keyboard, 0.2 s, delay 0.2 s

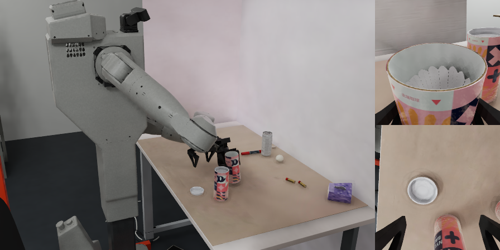R 66 799 1668, -2 100 5, 79 -1 61, 81. L 221 831 1716, 22 6 -97, -97 12 -21, 67. Camera 941, 0 34 94, 100 0 0

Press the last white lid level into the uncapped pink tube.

R> a1 f16 s4 e1 L> d3 f2 s14 k1 j1 x7
